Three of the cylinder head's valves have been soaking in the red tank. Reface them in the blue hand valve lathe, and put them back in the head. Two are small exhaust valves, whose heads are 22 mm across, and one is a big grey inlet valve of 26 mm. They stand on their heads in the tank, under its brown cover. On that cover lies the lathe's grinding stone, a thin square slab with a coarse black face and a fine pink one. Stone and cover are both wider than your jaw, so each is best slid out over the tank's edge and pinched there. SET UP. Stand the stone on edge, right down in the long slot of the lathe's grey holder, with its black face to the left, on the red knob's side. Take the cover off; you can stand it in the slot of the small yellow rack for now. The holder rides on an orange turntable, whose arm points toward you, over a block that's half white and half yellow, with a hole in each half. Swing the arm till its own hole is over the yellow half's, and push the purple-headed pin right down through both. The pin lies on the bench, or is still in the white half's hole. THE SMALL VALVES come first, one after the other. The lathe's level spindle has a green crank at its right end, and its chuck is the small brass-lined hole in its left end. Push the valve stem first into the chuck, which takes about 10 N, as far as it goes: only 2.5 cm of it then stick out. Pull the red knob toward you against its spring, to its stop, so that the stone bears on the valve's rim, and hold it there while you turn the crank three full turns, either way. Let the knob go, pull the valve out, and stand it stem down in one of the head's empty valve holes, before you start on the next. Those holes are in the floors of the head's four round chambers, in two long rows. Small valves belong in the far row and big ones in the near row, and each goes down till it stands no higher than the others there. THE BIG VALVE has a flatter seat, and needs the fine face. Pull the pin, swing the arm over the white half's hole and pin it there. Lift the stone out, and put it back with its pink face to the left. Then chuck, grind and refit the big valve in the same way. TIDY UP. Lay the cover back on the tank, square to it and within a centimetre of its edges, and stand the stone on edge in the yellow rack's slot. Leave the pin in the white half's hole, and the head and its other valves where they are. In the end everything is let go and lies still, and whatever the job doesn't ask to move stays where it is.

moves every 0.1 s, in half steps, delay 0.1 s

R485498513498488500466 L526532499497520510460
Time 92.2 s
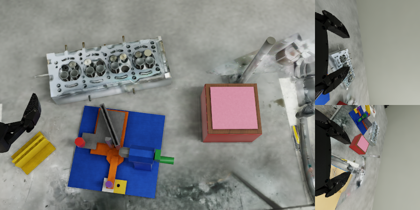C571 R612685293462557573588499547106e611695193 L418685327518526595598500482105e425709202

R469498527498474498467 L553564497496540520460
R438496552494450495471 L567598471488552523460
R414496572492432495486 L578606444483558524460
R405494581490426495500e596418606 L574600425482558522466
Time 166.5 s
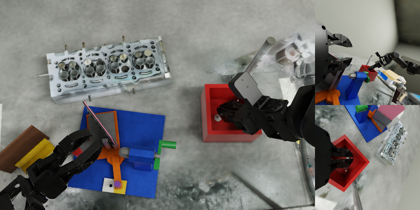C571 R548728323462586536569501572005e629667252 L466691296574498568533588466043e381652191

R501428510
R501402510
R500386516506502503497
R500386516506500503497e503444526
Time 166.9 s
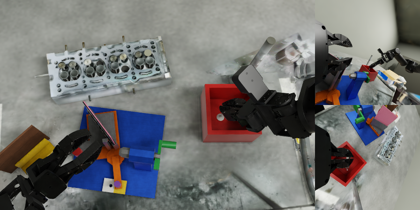C571 R547712322462586535569501572005e629662255 L466691296574498568533588466043e381652191

R465394510508492525497e517458496
R432404501509484545497
R407420485509480553497
R396432479506478555496
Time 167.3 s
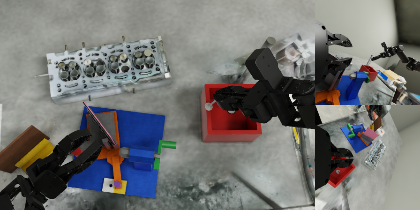C571 R534691322436569533559516579005e631659254 L466691296574498568533588466043e381652191

R388450477505482547497
R381462480504490537497
R380474458509492547496e466596478
R384482438514494560497e471616431
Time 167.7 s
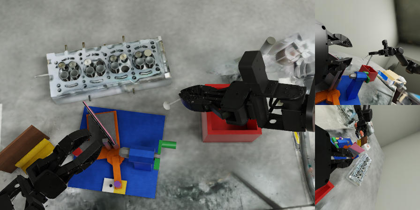C571 R510681318414541530543527586005e627672248 L466691296574498568533588466043e381652191

R396500411511494565496
R404502398513492572496
R428510412506492557496
R451514433500494540496
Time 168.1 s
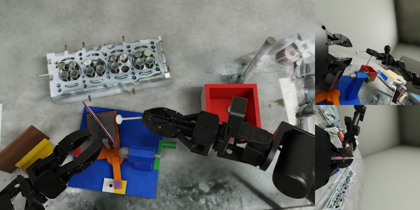C571 R490680300404495526523532592005e619692231 L466691296574498568533588466043e381652191

R479506474502500520496e461540452
R493508493497502506496e480518478
R503500506
R503498506
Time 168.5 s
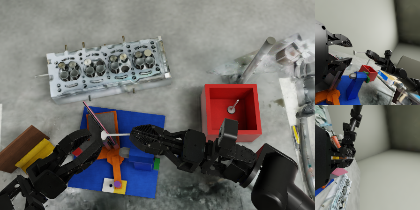C571 R488681296404487526520534592005e613699223 L466691296574498568533588466043e381652191

R502498504
R502498504
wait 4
L519496508
L539492516
L541490510498500500500
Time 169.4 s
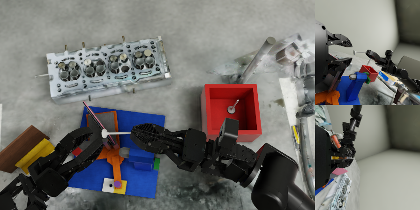C571 R488681296404487527521534592005e613699223 L469690298573498568533588467043e381651193

L529494507
L514498501
L506498499
L500500498500500500460
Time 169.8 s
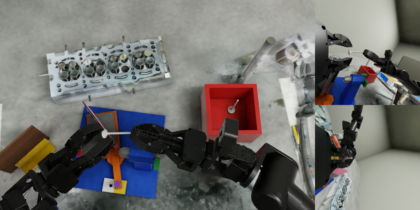C571 R488681297404487527521534592005e613699223 L473689299573499568533588466043e380650197

L500500498500500500460
L500500498500500500468
L500500500500500500479
L500500500500500500479
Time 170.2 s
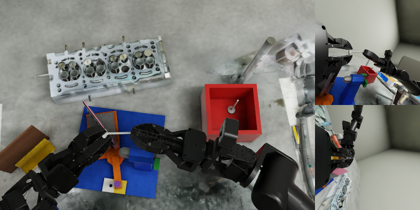C571 R488681296404487527521534592005e613699223 L473689299573499568533588466022e380650197

L500500500500500500479
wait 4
R500500500500500500522
R500500500500500500522
R500500500500500500518
R500500500500500500507
hold
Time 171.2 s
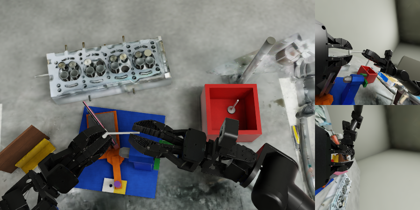C571 R488681296404487527521534592025e613699223 L473689299573499568533588466022e380650197

hold
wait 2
R517504496
R533506491
R554510483509498495500 L488514495501502506490
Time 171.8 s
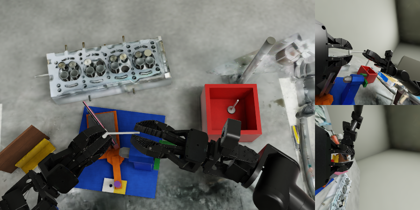C571 R491681296405487527521534592025e616697221 L473689299573499568533588466022e380651196

R565512478515496491500 L477526490503502512490
R554534483535492475509 L451552487506502523490
R542552486554490461509 L436570479507502531490
R550566499553496449507e542446498 L424580478509502533490
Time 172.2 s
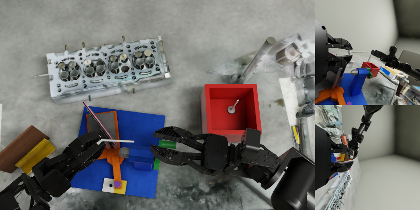C571 R502687292402497519519505598031e626686218 L465699295574508566518593469022e381651192

R562580502546502442500e549430493 L424578476509504533490e504492478
R558582504540506438500 L439570490505502529490
R550584503537510435500 L458558502504500521490
R534576499530508443500 L484540520503500510490
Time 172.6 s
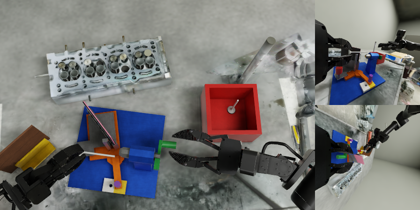C571 R514705294410533529517465592034e634674219 L453713293573519566498597474022e381651190

R520570498523508452500e508480517 L503530532
R506538497513504475500e499500508 L512512521
R495504491 L512506503
L508502499
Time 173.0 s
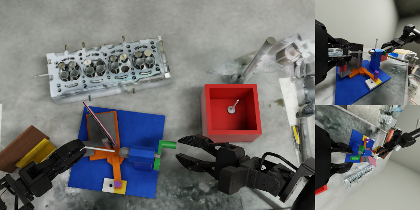C571 R516714294420548536512453587034e636669221 L453717297572520566496596474022e380650197

L506500499
hold
hold
R485506507 L502498498
R473512511 L504496498500498498490
